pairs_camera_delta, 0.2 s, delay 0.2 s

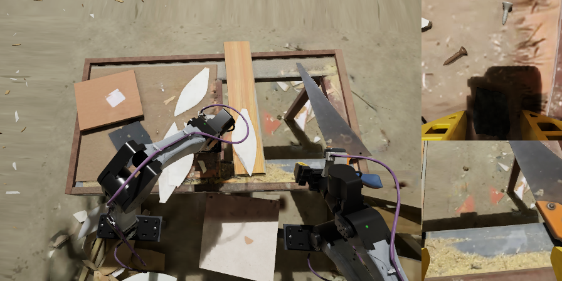R 325 77 771, 4 -47 88, 100 5 -2, 93. L -16 15 925, -1 11 99, 100 3 0, 40. Camera 898, 0 -30 -95

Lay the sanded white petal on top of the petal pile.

L: position x=+1 y=-12 z=-32 rotation rx=+2.2 ry=+1.3 rz=-0.9 grip=-1
